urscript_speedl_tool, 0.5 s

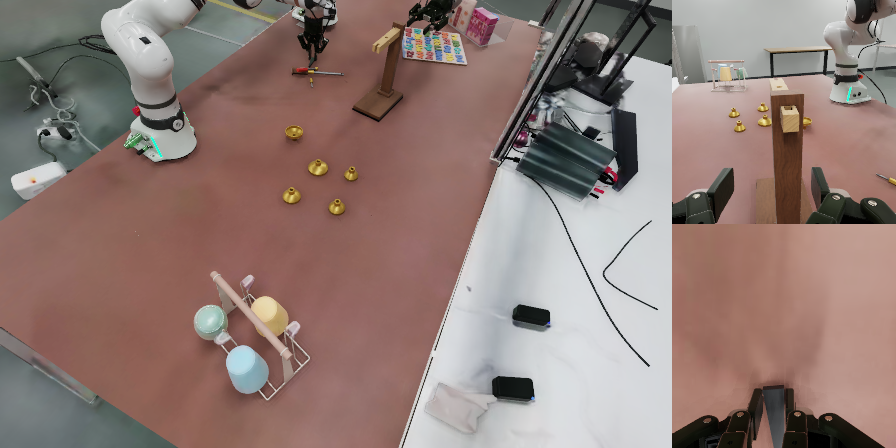R -42 843 1529, 0 100 0, 95 0 -30, 23. L 335 608 1350, -65 25 -72, -74 0 67, 70. Camera 859, 6 80 59, 100 -7 0

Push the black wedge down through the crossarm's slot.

speedl(in_tool([-0.001, 0.000, 0.006, 0.01, 0.00, 0.00]), a=5) # right
rq_move(176) # right
speedl(in_tool([0.000, 0.000, 0.001, 0.00, 0.00, 0.00]), a=5) # left
rq_move(56) # left
